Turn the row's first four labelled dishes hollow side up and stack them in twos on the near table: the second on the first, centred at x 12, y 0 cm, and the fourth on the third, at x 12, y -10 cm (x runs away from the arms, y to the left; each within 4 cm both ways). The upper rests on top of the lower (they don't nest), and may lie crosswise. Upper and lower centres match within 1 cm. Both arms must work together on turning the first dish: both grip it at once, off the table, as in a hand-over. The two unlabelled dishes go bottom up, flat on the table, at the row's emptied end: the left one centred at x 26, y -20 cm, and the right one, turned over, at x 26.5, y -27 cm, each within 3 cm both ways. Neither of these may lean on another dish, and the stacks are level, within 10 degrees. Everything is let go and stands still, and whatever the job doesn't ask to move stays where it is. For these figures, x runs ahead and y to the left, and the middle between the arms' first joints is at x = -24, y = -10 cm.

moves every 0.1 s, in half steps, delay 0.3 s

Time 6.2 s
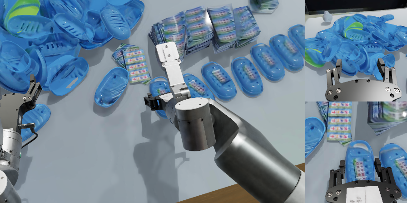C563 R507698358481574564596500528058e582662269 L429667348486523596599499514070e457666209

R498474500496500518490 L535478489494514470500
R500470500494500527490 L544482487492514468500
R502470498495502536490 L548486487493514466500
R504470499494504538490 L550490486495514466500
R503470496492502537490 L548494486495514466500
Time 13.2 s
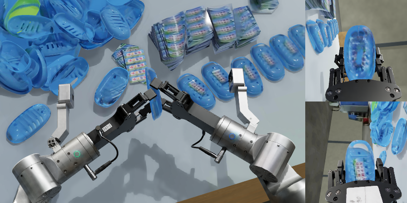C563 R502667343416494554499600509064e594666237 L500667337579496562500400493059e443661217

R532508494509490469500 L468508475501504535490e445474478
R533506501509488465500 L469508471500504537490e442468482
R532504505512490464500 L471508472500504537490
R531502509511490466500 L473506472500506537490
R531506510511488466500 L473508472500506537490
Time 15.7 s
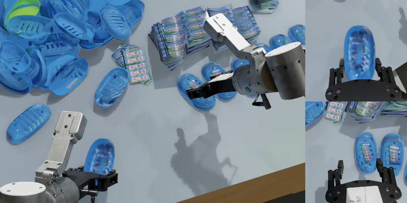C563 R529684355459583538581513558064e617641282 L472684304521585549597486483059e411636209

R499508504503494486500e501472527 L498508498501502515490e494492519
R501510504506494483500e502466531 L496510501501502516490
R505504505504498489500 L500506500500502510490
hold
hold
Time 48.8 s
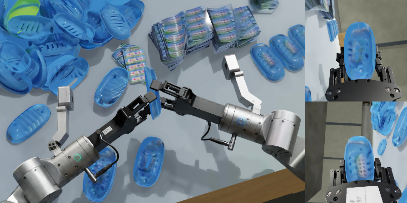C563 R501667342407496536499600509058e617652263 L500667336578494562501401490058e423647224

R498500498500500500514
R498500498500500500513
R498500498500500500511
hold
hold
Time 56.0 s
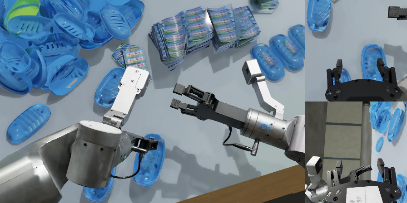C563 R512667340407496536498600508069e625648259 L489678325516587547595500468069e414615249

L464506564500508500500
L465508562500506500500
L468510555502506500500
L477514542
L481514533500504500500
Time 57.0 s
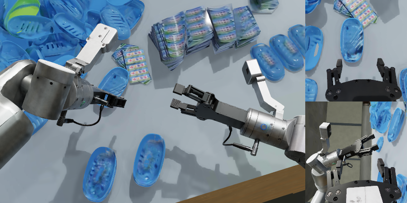C563 R512667340407496536498600508069e625648259 L474682349521587545591500458069e417611254

L498508508500502500500
L498510510
L498510512502504500500
L498508510
L499504506
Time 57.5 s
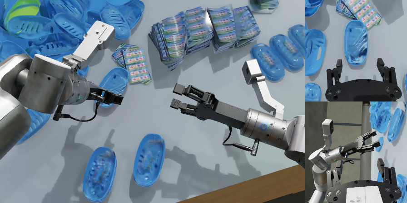C563 R512667340407496536498600508069e625648259 L473684351522587544590499456069e418609256

hold
hold
hold
hold
hold
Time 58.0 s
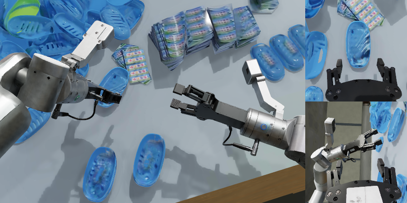C563 R512667340407496536498600508069e625648259 L473685353523586545589500455069e420609257

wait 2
L503510507
L505518513
L508536518
L512550521
L510550512
L507544506498498500500
L502530502
L500520498
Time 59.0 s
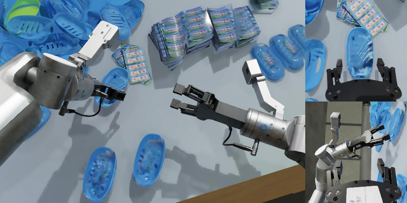C563 R512667340407496536498600508069e625648259 L475693358523586545589500455069e423612261

L500510498
L501508496
L500504498498500500460
L500504498498500500460
L500504498500500502460
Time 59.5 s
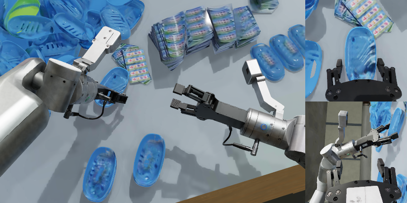C563 R512667340407496536498600508069e625648259 L475696358522586545590500456069e425614262

L501504496500500502460
L501504496500500500460
L503498496
L501494496
L501482496498498491490
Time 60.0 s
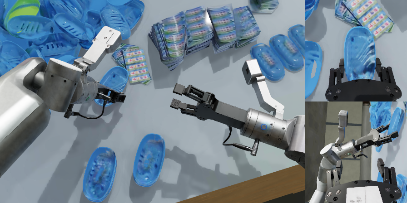C563 R512667340407496536498600508069e625648259 L475697358522586545590501456059e425614262

L503468496497496485490
L503462496497492475490
L507462495497490467490
L505466495497490465490
L510468490497490465490
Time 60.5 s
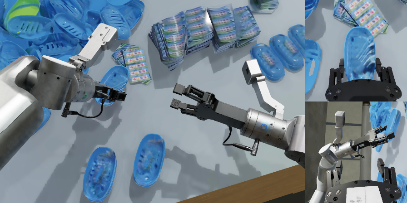C563 R512667340407496536498600508069e625648259 L476692357530584544590490458059e423613260

L513470488495490464490e482524470
L513470486495490464490e484528470
L515474485496490462490
L518474483496490462490
L518476481495490464490
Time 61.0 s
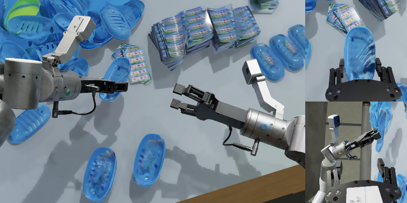C563 R512667340407496536498600508069e625648259 L479683355552573545585460466059e418616253

L520478482495490464490
L521480480495490464490
L521482478495490464490
L523484478495490464490
L523486478495490464490
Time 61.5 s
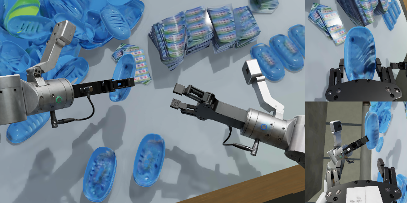C563 R512667340407496536498600508069e625648259 L485676351569554548570433475059e415622246

L525486477495490464490
L524488474495490464490
L526490475495492464490
L526490475495492464490e509540467
L523492476495492466490e511542468
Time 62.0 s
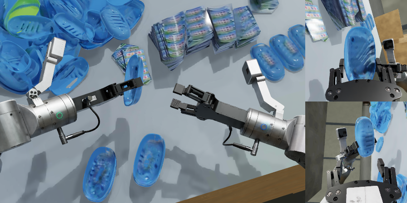C563 R512667340407496536498600508069e625648259 L491671347578531553546413483059e415628239

L523492478496492469490
L520494484497494477490
L517496487498496481490
L515494489498496481490
L513498488498496481490
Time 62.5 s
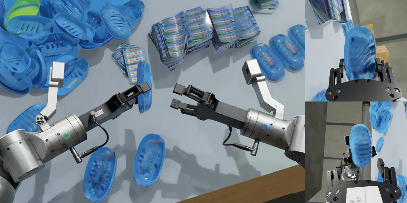C563 R512667340407496536498600508069e625648259 L496669342580511558522403489059e417636233

L513496488497496483490
L509498494498496489490
L509496494499496487490
L510494492498496481490
L508500493499498487490
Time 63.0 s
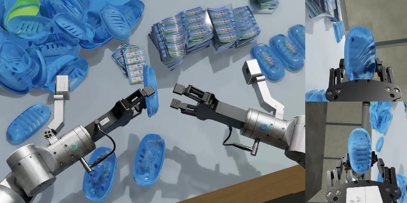C563 R512667340407496536498600508069e625648259 L499668340579501561509401491059e418639230

hold
hold
hold
hold
R491500504
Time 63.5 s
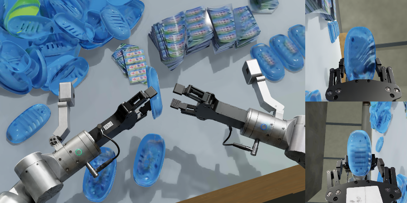C563 R512667340407496536498600508069e624648260 L500667339578495562501400491059e420641229

R480500508
R465500513
R457500518
R459498518
R466498515
R478500510
R487500505
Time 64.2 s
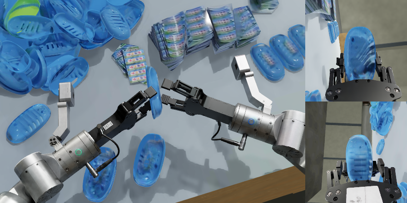C563 R505667343407496536498600508069e619651262 L500667339578495563501400491059e420641229

R494502501
R496502499
R496502499498500498460
R496502499498500500460
R498498500500500500460
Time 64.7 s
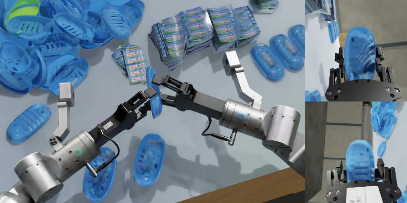C563 R502667345407495536498600508069e616652264 L500668339578495563501400491059e420641229

R498500500500500500460
R498500500500500500460
R498500500500500500460
L500498498500500500514
L500500498500500500512
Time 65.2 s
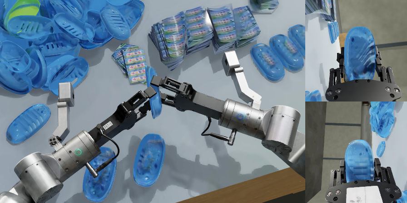C563 R502668345407496536499600508057e616652264 L500668339578495563501400491059e420641229

L500500498500500500510
hold
hold
hold
hold
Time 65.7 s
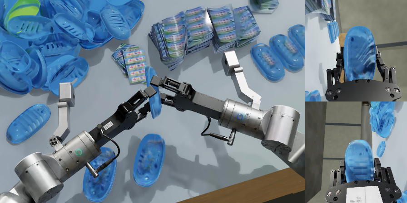C563 R501667345407496536499600508057e616652264 L501667339578495563501400491069e419641229

R505500497 L493500494
R509500496 L486500491
R519502496501500494490 L466502487500504508500
R527502496501500486490 L453504482503506515500
R533504499503502474490 L439502487507508526500e473472484
R535506501505502468490 L439502489510514533500
R534504505505502466490 L433496496511514535500
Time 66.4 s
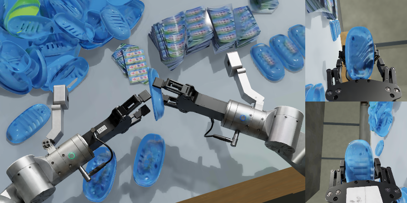C563 R504668344407501536504600508057e619650264 L495668336579499561506401490069e417638227

R531506509505502466490 L430500502511512535500
R528504512505500466490e517480508 L433502500509512537500
R528504514505500466490e510482510 L434504503509512537500
R527504518505502466490 L434502505509512535500
R525508519505502464490 L432504504509512535500
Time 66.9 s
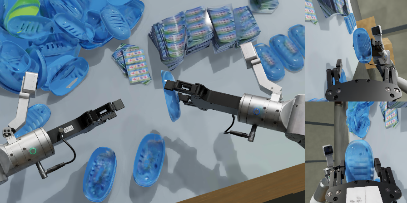C563 R512672345412529538535593511056e626643266 L480670333584520551534408480069e410630226

R521506519505500466490 L432504504509514537500
R519508518505500466490 L433504506509514537500
R518508520505500466490 L435504509509512535500e495478513
R516510522505500466490 L433506506509512535500e496480511
R514510523505500466490 L435504509510512533500
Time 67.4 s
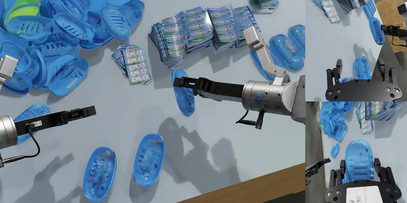C563 R519676350427554541563576512056e627640271 L464672333580543542558426466069e407621229

R512510523505500466490 L435506509509512535500
R512512523505500466490 L435510509509512535500
R512514523505500466490 L435510509509514535500
R511516525505500466490 L435512509509514537500
R509516524505500466490e455510531 L441514510509514535500
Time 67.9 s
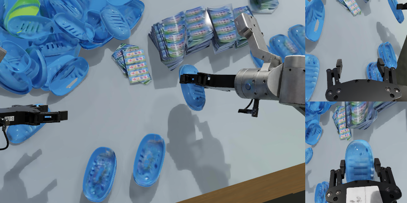C563 R524680356448573544585552514056e621639279 L448675334568564538573450453069e406615232

R506518520505500468490e455508529 L447518509510512533500
R501516515504500472490 L451518508508510530500
R504512511503500478490 L466514505506508522500
R500510508501500484490 L474514505505508517500
R502512509501502484490 L479518504503506517500
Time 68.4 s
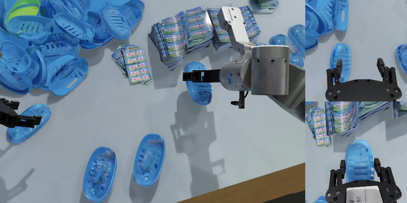C563 R528685361473584547596523514056e612640286 L433680336550579536578478441069e405611235

R501512506501500486490e485486521 L483516505503506515500
R499508504502500488490e494480521 L489512504504506511500
R505506505502500488490 L491510504502504509500
R504506503502500492490 L493508503502502509500
R502506502500500492490 L495508503502502509500
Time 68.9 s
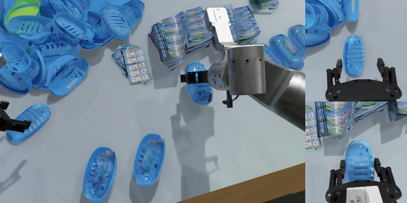C563 R528688363484586549599510514056e606639291 L427684336541584536576491436069e406610235

R502506502500500490490e490484516 L498512500502504511500
R498506502500500490490e492480521 L496514499502506511500
R502504502502500492490 L500508500503504507500
hold
hold
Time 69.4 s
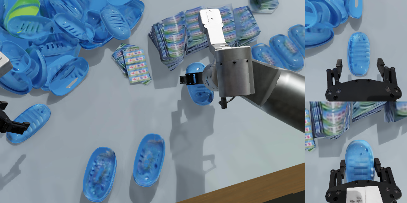C563 R529689363492587549599501514056e605637294 L426686337535586537574499433069e406610235

hold
hold
R502508500 L504510503
R502516500 L511520508
R500530498 L519536514
R500538498e501494504 L523546517498502500500
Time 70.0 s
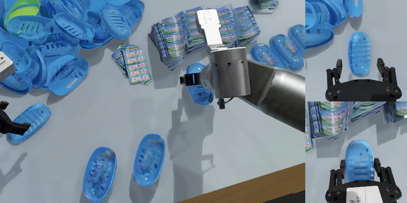C563 R529690364493586550599500514056e604636295 L426687337533586538574500433069e406610236

R501536496e503492507 L518546512
R504528499 L511538508
R504516501 L504526503
R502512498 L502518500
R500506498 L500508502
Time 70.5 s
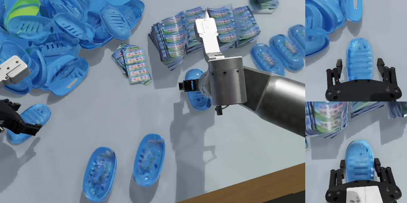C563 R528697364493586550599500514056e604636295 L430696340534586537574500432069e409614240

R498506498 L500506500
R498506498498498500514e502488509 L500502500500502500460
R500504498498498500514e502488509 L500502500500502500460
R503504496498500500512 L500502502500500500460
L500500502500500500460
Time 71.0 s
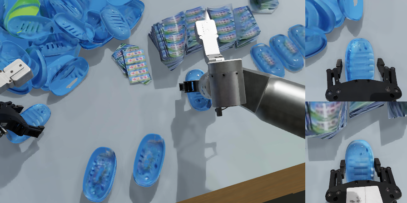C563 R528698364493586550599500514057e604636295 L430698340534587537573500432058e410615241

L500500502500500500460
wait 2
R500492500 L504486503
R502484500 L508470502
R504464501502498500500 L537446510502494500490
R508450502504496501500 L564430517502486500490
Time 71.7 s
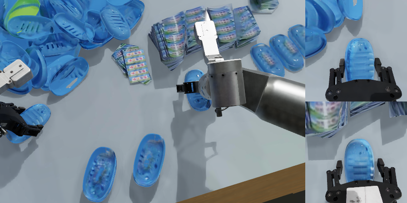C563 R529698363493587549599500514069e605634296 L430698340534587536573499432059e409615241

R512452502504496501500e525468507 L580440519502484498490
R516460501504496501500e527466506 L576460518502482498490
R518464502506496499500 L575476514500480500490e517536508
R512476500 L558486508500490498490e513530507
R515480499502496500500 L562488509501490496490
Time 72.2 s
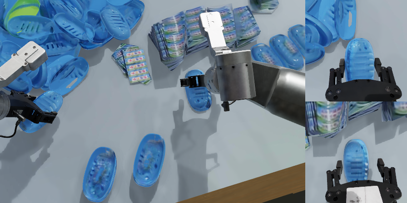C563 R531689363492586550599500516069e609630297 L443686343528587541582500443059e409615241

R521476498502496500500 L561490513500480500490
R527470499504496501500e536466495 L585488512501482496490
R516480499e527468499 L562492507501490496490
R522482503504496501500 L560496508500488498490e527524520
R525482497 L565496513500480500490e540534525
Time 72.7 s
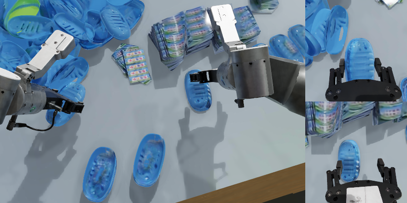C563 R536683362490585552598500519069e615625296 L458684346520587545590501457059e415624244

R535480499504496501500 L581496513500482498490
R521486498 L560498508501490496490
R525488499504498499500 L560500508501488496490
R527488497504496501500 L563500511500482500490e547520528
R535486497e533472480 L586504510499482496490e549510537
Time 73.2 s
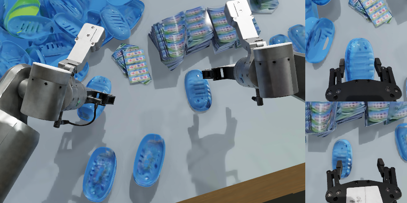C563 R542679363488583554598501521069e622619293 L472683349515587547595500470059e426633250

R527492499502498498500e523476488 L551500511500488500490
R525492499502496498500 L553502511500488500490
R529492498504496501500 L560506515500482500490
R539490498504496501500 L581508511500480498490e553494540
R525494497 L554506505500488498490e524480532
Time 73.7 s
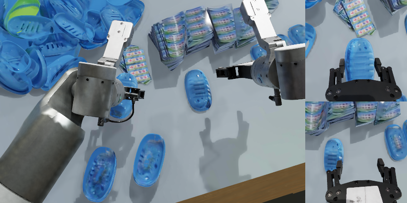C563 R548676362486582556597501524069e628615289 L485683352506587550599501486059e437637256

R523496499502498498500 L541504509500490502490
R521496496 L538508512500484502490
R525498497502498500500 L552508507500488500490
R519498498 L540508506500490500490e528488520
R515498497502498500500 L530508504500492500490e516480520
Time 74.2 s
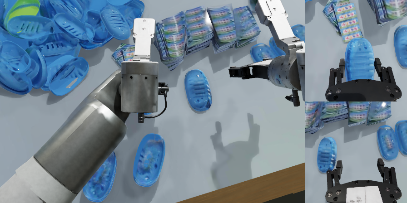C563 R556675362484580557597500526069e634611284 L499685355500587550600500501059e446637262

R511498498 L519502508502494502490
R508498500 L511500504
R506498501 L510502502500496500490
R504498499502498500500 L507504504500494500490e501480515
R506500499 L512508502500494500490e501474516
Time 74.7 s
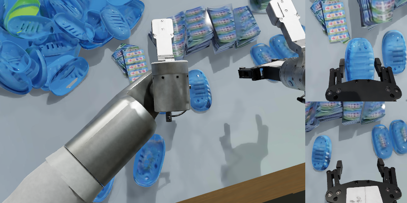C563 R559674361483580558596500527069e636609281 L506687355496587550600500507059e453635267

R507502497 L507504508502496502490
R506500499 L509504504500496500490
R504500499500498500500 L511504504500496500490
L506502501e502486509
Le496486507
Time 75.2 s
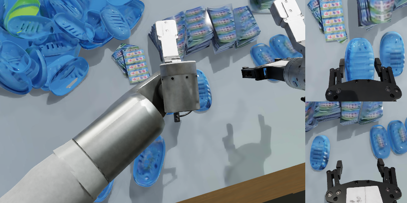C563 R561674361483579559596500528069e637608280 L508689356494587549599500512059e455632269

L497496505
L499498504
hold
hold
hold
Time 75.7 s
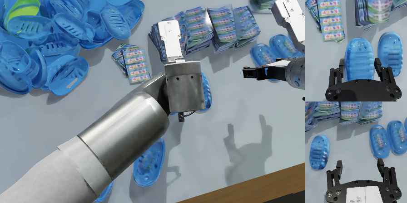C563 R561674361482579559596500529069e638608280 L509690356493587549599500513059e455631270

L500506500
L500514498
L501530496
L499540494e500496502
L499538494e501494504
L494528499
L496518501
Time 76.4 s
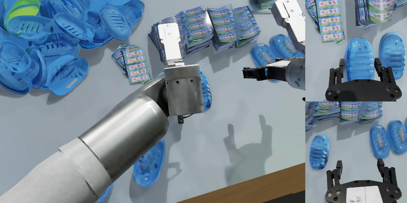C563 R561674361482579559596500529069e638608279 L510694356494587549599499513059e456631270

L498514498
L502506498
L502504498e498486508
L502504498498498500514e498486508
L498502498498500502512
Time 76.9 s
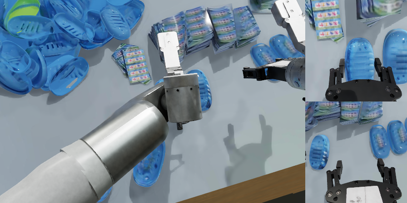C563 R561674361482579559596500529069e638608279 L509698356493587550599500513059e456631270

L498502498500500500510
hold
hold
hold
hold
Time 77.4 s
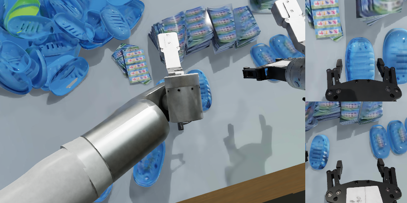C563 R561674361482579559596500529069e638608279 L509699356493587549599500514069e456629271

L500488498
L500476498
L500446492
L499424484
L503416474
L503420464e465456509
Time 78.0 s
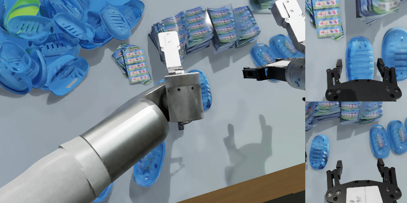C563 R561674361482579559596500529069e638608279 L509694354493587548599500514069e453627271

L502442470e469450512
L495458485
L495482493
L500494498
hold
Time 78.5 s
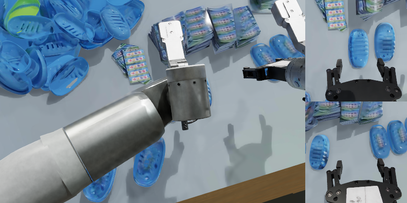C563 R561674361482579559596500529069e638608279 L509678347493587549599500514069e447621272

hold
hold
hold
hold
hold
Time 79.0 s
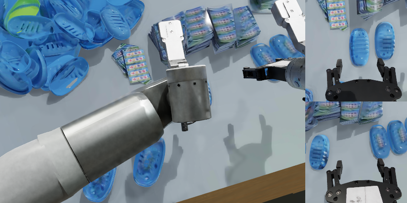C563 R561674361482579559596500529069e638608279 L509678346493587549599500514069e446620272

hold
hold
hold
hold
hold
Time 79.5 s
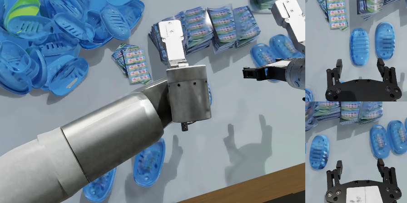C563 R561674361482579559596500529069e638608279 L509678346493587549599500514069e446620272

hold
